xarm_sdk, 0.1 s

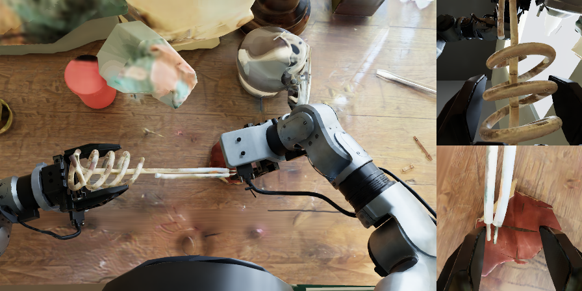R 249 -40 14, -19 57 -80, 95 30 -2, 45. L 215 129 116, 31 -95 8, 94 29 -18, 55. Camera 129 18 689, 21 -5 -98, 4 -100 6
right.set_servo_cartesian([248.8, -40.0, 13.6, -178.7, -37.0, 106.5])
right.set_gripper_position(467)
left.set_servo_cartesian([214.6, 128.8, 116.1, -64.4, 78.7, -136.6])
left.set_gripper_position(571)

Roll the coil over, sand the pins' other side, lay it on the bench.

right.set_servo_cartesian([245.0, -38.3, 10.5, -177.4, -37.2, 105.7])
right.set_gripper_position(461)
left.set_servo_cartesian([213.5, 149.7, 116.2, -66.2, 79.3, -137.9])
left.set_gripper_position(543)
